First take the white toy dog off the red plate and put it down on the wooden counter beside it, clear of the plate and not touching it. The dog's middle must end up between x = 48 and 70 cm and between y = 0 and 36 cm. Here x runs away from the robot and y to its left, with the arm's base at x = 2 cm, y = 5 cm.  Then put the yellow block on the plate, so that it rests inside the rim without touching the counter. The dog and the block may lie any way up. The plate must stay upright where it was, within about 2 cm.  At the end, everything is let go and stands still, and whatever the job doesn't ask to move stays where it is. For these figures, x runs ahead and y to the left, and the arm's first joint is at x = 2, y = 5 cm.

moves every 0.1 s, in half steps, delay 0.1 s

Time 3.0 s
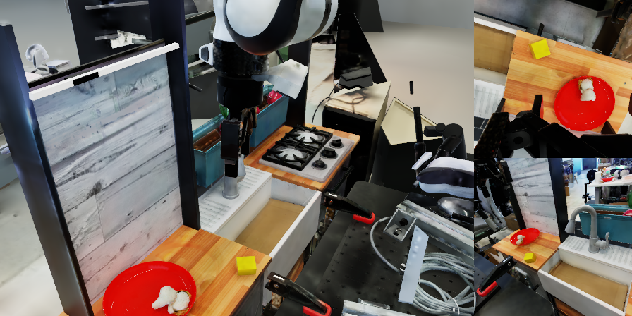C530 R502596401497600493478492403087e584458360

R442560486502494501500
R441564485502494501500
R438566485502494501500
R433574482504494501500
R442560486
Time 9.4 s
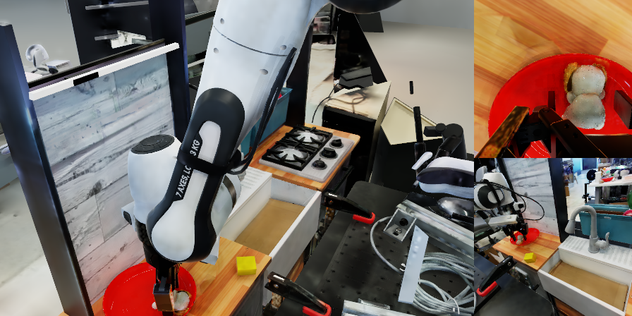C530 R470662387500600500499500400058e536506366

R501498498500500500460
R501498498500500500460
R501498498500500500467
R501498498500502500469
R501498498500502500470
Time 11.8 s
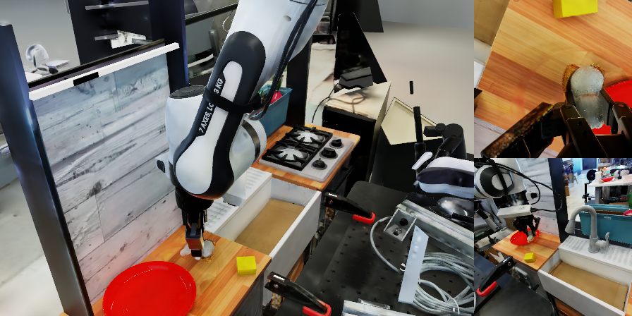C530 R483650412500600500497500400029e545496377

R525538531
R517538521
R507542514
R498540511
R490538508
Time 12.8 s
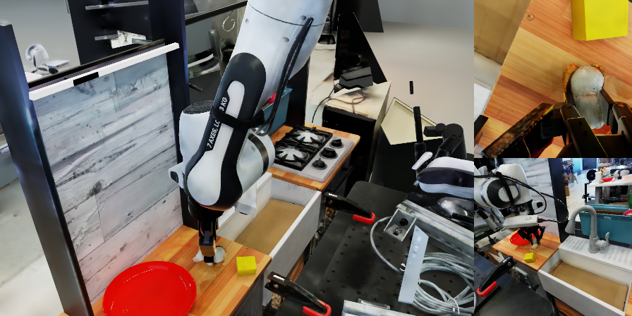C530 R488660416501600500497500400029e543502381

R491526511
R491524511
R492518509
R492514509
R492510509
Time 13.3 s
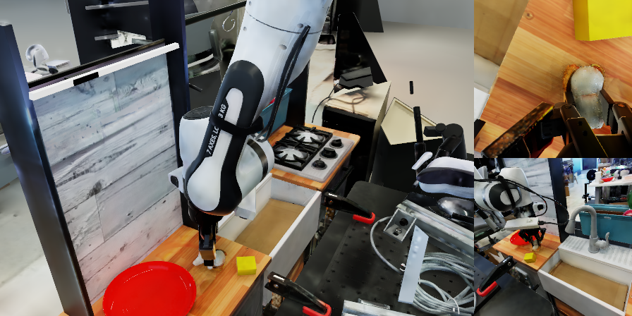C530 R488662416501600500497500400029e543504382

R492508509
R492508509
R493508507
R496506507
R498504503
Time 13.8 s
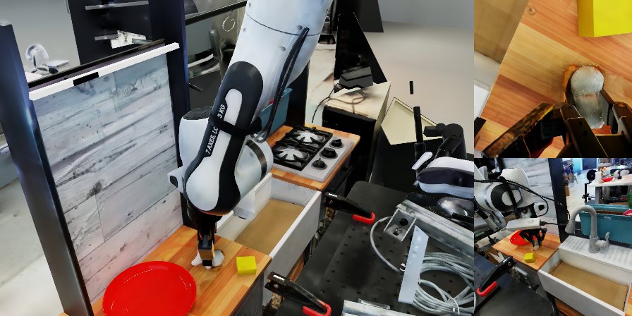C530 R487663417500600500498500400029e543505383

hold
hold
hold
hold
hold
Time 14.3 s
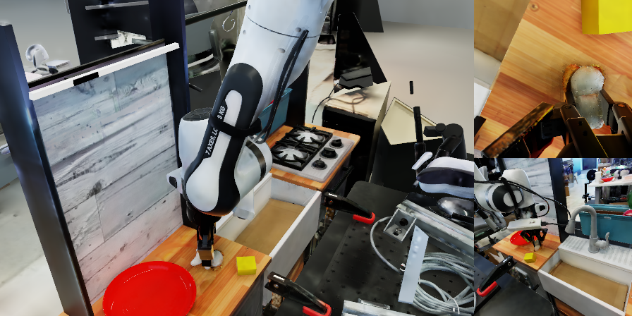C530 R486663417500600500499500400029e543506383

hold
hold
hold
hold
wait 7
R503498499500500500540
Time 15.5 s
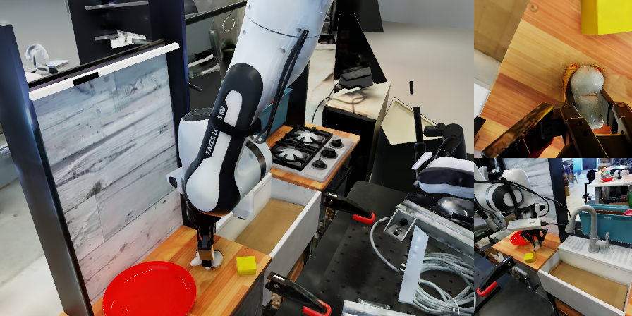C530 R486664417500600500499500400029e543506383

R501498498500500500540
R501498498500500500540
R501498498500500500539
R501498498500500500530
R501498498500500500520
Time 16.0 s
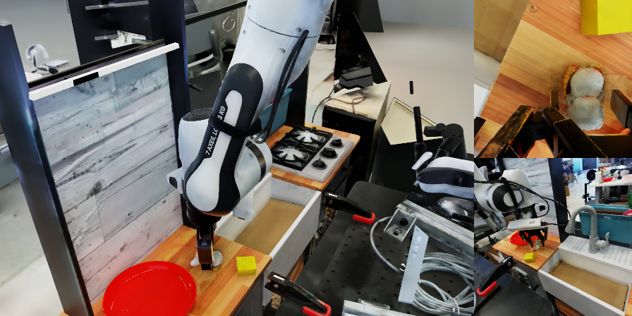C530 R486664417500600500499500400062e543506383

R501498498500500500511
hold
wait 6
R500484500
R500466500
R504434498500496500500
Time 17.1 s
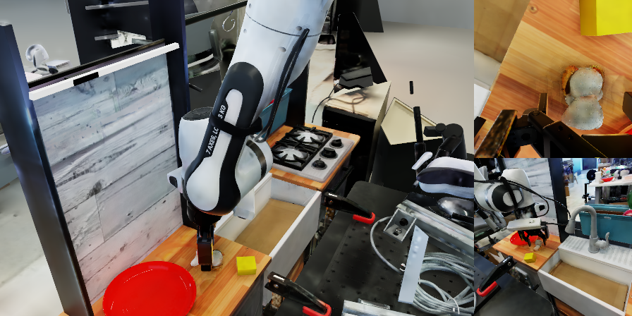C530 R486663417500600500499500400078e543504383

R509406497500494500500
R538412489500490500500
R566428479500486500500
R575454478499484497500
R579478478500484500500
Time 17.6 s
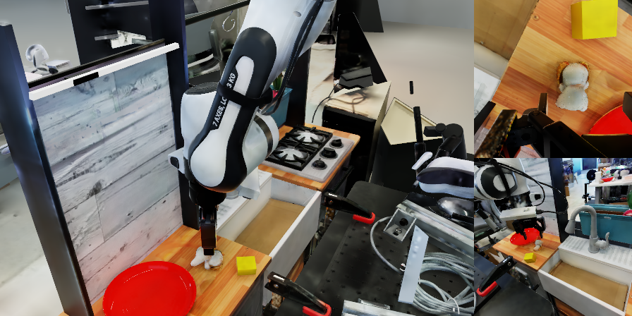C530 R490650415501600500502500400078e548494381

R569492486501486503500
R559500491502486504500
R541500496502488504500
R530502498501490506500
R521502502501492506500
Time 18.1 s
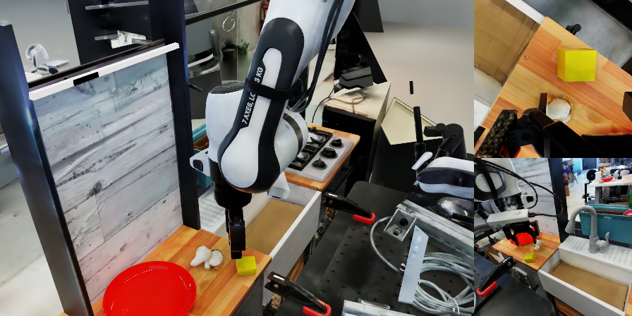C530 R502649411503600499507499400078e552488380

R517504504501492506500
R514506504501492506500
R511506505501492506500
R506508506501492506500
R502512508501494506500
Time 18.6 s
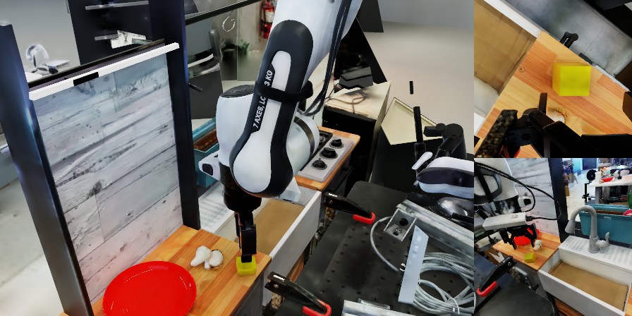C530 R507650410503600499510499400078e552487380

R497512508501494506500
R493510510501494506500
R492510512501494506500
R489510512500496507500
R489510512500496507500
R489510512501496506500
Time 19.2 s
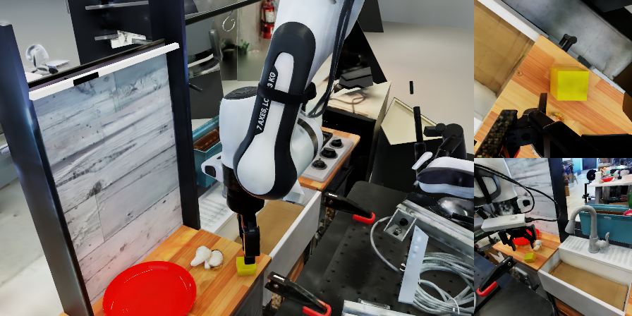C530 R508650409503600499511499401078e552487381

R493510510501496506500
R496510507
R496508502
R496504502
R494502501
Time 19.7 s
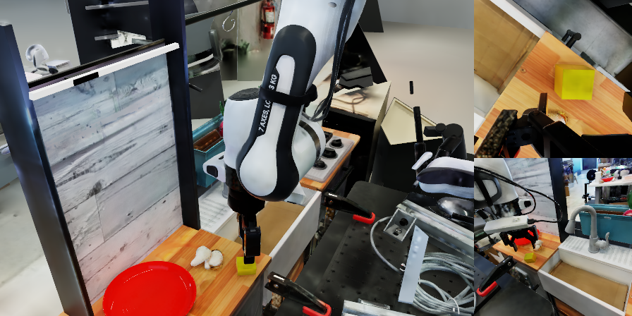C530 R507651410500600500513500401078e553488383

R494500501
R494498501
R496500502
hold
hold
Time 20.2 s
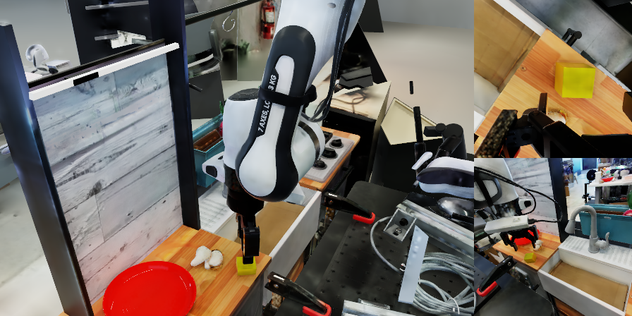C530 R507651411500600500513500401078e552489383

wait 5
R502518501501506498500
R503534502501510498500
R502536501501510498500
R501542503500510500500
R499540504502508501500
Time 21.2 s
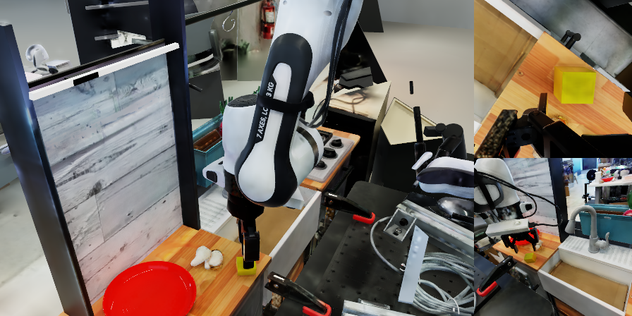C530 R507655410501600499511499401078e551491384

R498536506502508501500
R498532506502508501500
R496526507503508502500
R496518507503508502500
R496518507503508502500
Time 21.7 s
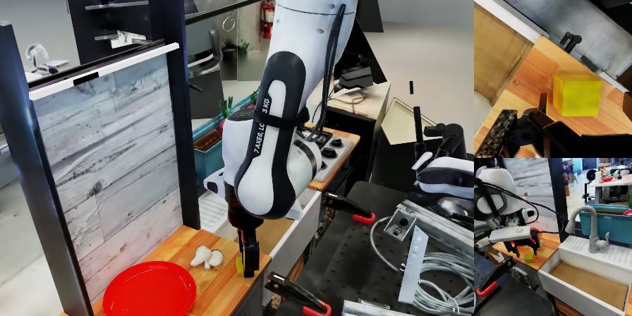C530 R508661410501600499510499401078e549496385

R497518508503506502500
R498520506503506502500
R498514506503506502500
R498510506502506501500
R498504506502506501500
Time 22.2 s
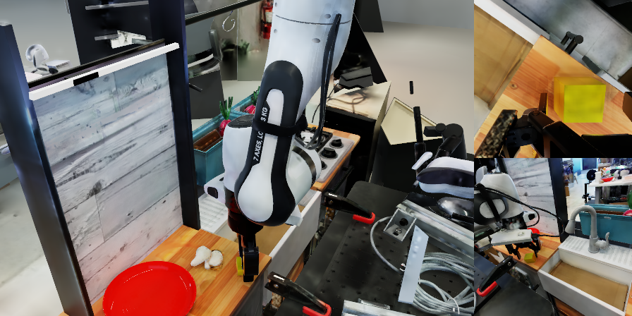C530 R508664410501600499509499400078e547499386

R498500506503506502500
R498500506502506501500
R499500504502506501500
R499500504
hold
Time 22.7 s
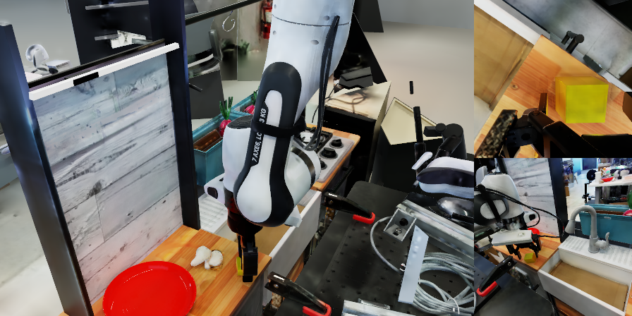C530 R507664411501600499508499400078e547499386

hold
hold
R501500498502500501460
R501500498502498501460
R501500498500498500460
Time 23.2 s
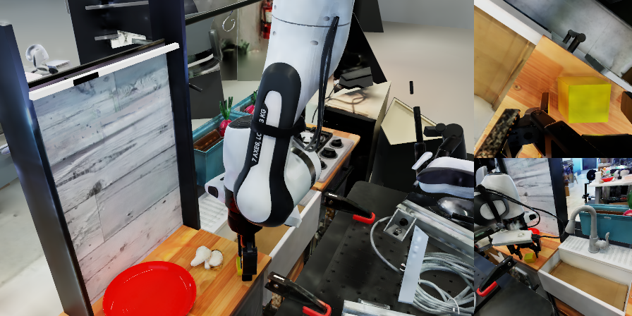C530 R507664411500600500506500400070e547499386

R502498497500498500460
R503498499500500500460
R503498499500500500460
R503498499500500500460
R503498499500500500460
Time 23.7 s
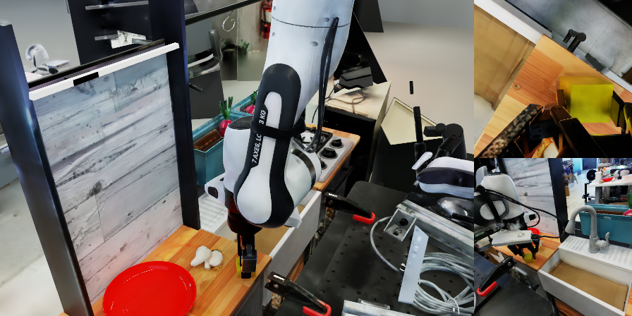C530 R507664411500600500507500400045e547499386

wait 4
R503480499
R503462499
R498426496
R497396491498500499460
R476398475498512496461
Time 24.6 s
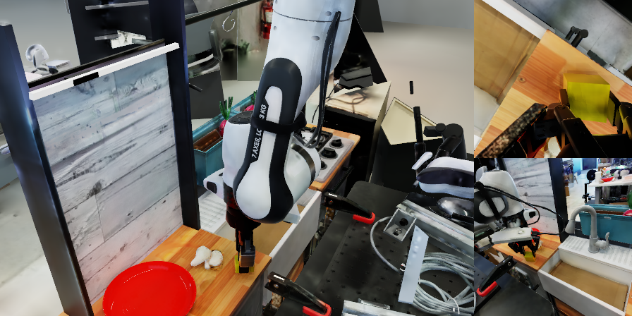C530 R506661412499600501507501400038e548497384

R456408461498526496462
R455432459498528496462
R444458454496532495462
R438478456496536495490
R438488466496534495490
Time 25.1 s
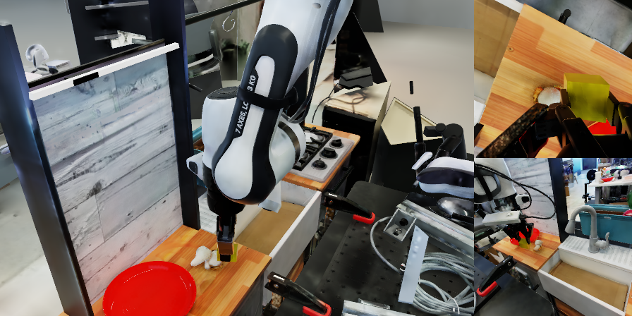C530 R496649406498600501492501400037e549489376

R429494470498534496490
R422500470498536496490
R428504474498534496490
R423506471498536496490
R419508470498538496490
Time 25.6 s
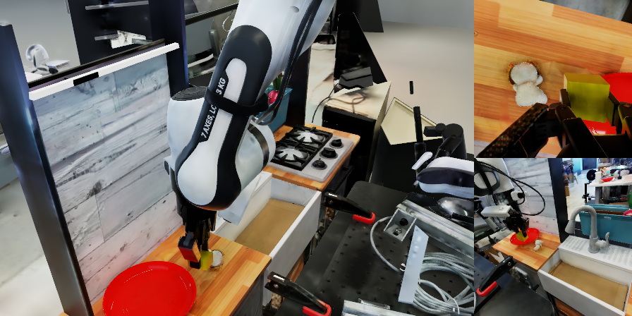C530 R482647399498600501470500405037e545490368

R427506473498534496490
R421510471498536496490
R419514470498538496490
R426516475496534495490
R438536481498524496490
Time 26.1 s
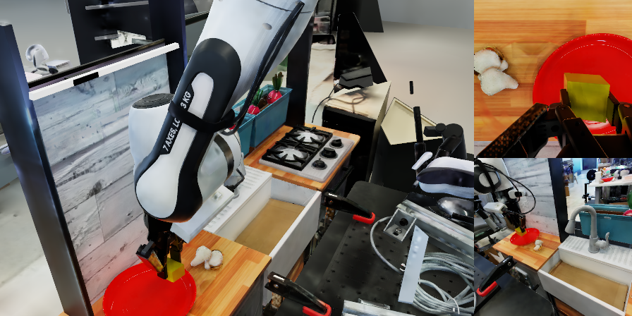C530 R468647392498600501449500414037e540496361

R454550489498514496490
R469560496499510494490
R482550502497506493490
R488544504496504495490
R491534506
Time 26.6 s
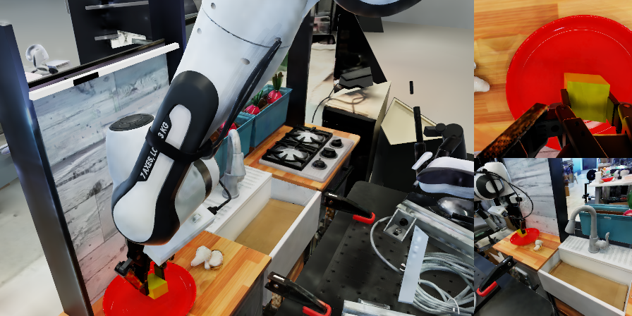C530 R461655389499600501442500419037e535505359

R494528506
R495524504
R497524505
R497522505
R498522503
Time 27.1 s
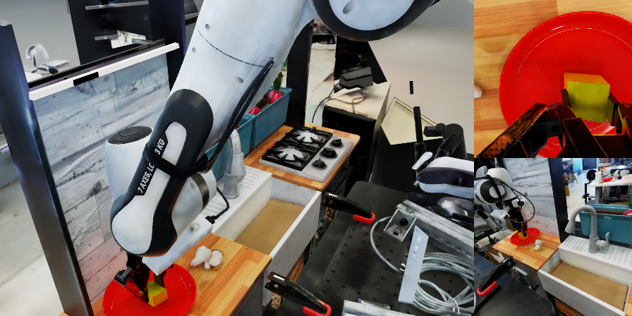C530 R461660389499600501442500419037e534509359

R497522505
R498518503
R498518503
R498518503
R498518503
R498518503
R498518503
R498518503
R498518503
R498518503497502498540
R498518503497502498540
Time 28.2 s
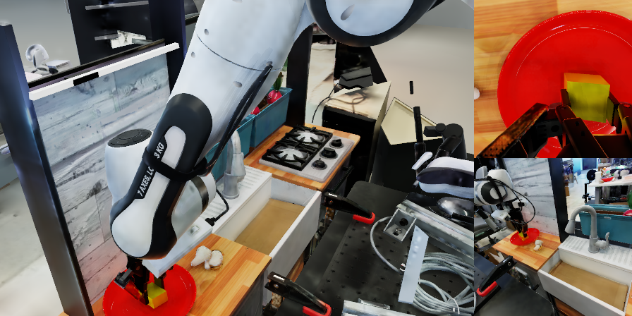C530 R461661389499600501442501419037e533510359

R498518503497502498540
R498514503497502498540
R498506503497502498531
R499498502497500498522
R498494499496500499512
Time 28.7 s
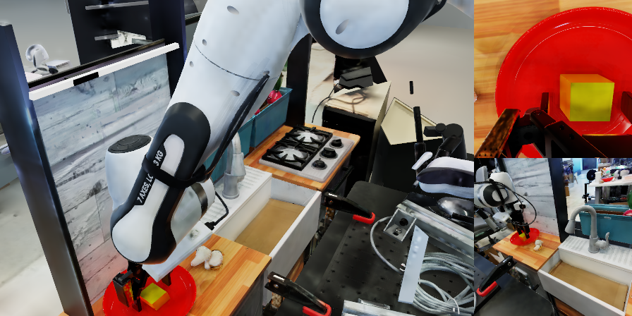C530 R460663390500600501441501419080e532513360

R501494496
R502494494
R503496495
R505496496
R504494498
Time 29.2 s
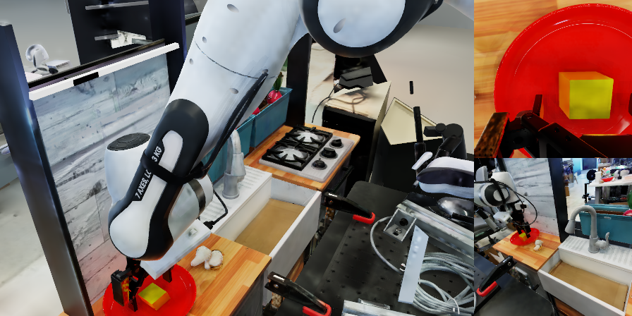C530 R460663390500600499440500420087e533513361

R504494498
R504494501
R504494501
R506478499
R506464499
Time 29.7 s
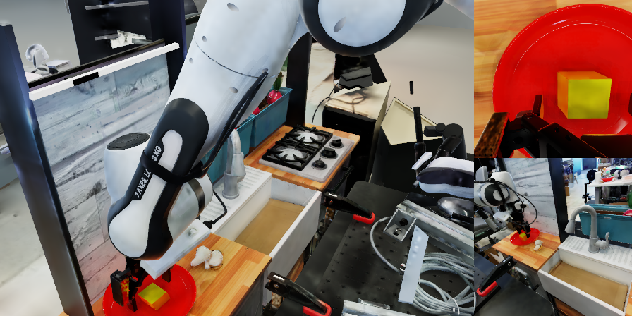C530 R460663390500600499441499419087e533512361

R517436492
R528412487
R546406478
R561408469
R568424466
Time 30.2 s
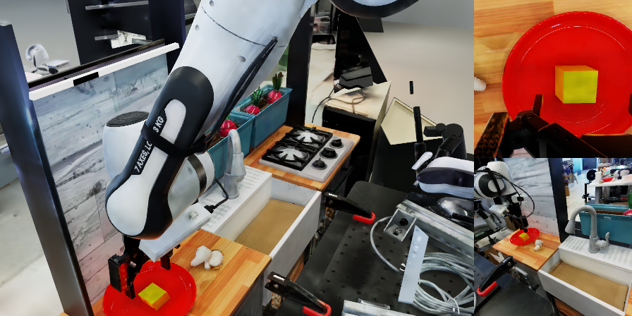C530 R460654389499600498441498419087e535505360

R567438468
R556456477
R543468485507500500500
R528482497507502500500
R517490504508502503500
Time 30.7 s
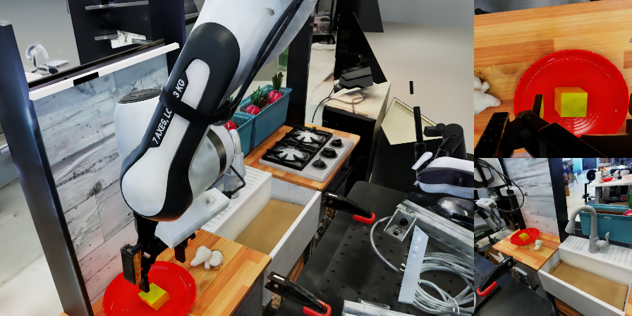C530 R470642383501600496442498419087e542491358

R508496510508502503500
R502500511508502503500
R499500512508502503500
R499500512508502503500
R499500509508502503500
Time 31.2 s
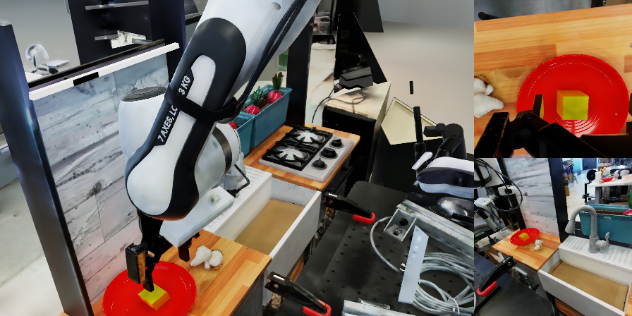C530 R471641383501600497442498419087e542490357

R499500504
hold
hold
hold
hold
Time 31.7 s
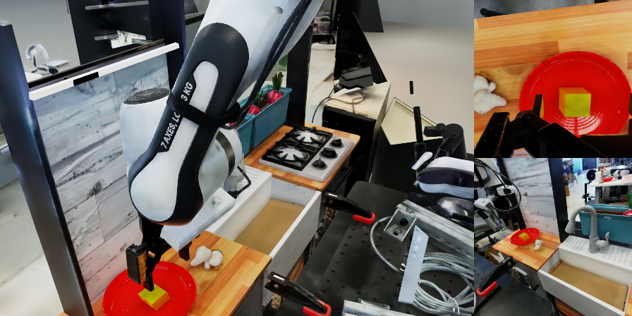C530 R471641383500600500441500419087e542490355

hold
hold
hold
hold
hold
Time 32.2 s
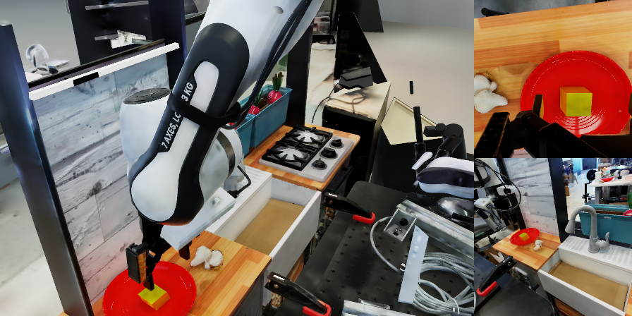C530 R471641383500600500441500419087e542490355

hold
hold
hold
hold
hold
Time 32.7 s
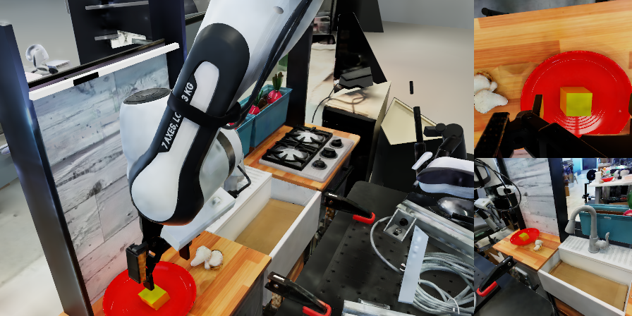C530 R471641383500600500441500419087e542490355

hold
hold
hold
hold
hold
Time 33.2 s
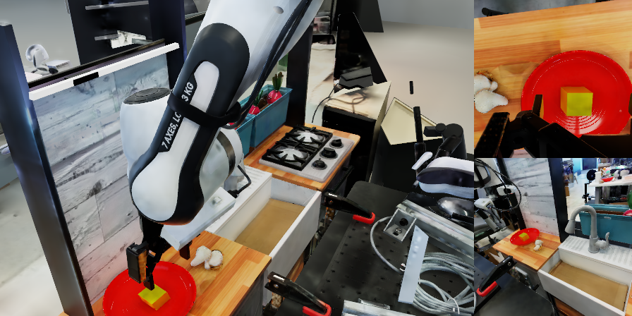C530 R471641384500600500441500419087e542490355

done
